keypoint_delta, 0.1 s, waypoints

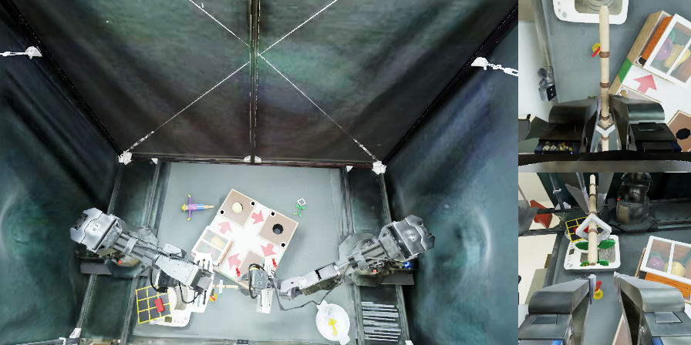R -37 996 86, -87 49 6, 9 5 99, 17. L -126 959 81, 1 100 1, 5 -1 100, 6. Camera 1244, 2 90 43, 100 -3 0

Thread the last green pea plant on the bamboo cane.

R539506549520534538548546537 L500500500500501494500500505
